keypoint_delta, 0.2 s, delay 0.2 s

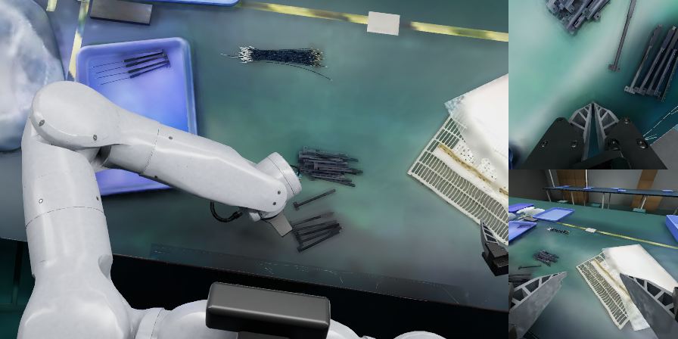R 436 898 106, -18 55 81, 97 -1 23, 81. L 18 1069 142, 1 100 0, 58 0 -82, 4. Camera 1081, 0 98 21, 100 0 0

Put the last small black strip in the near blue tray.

L498486499497500503502500496
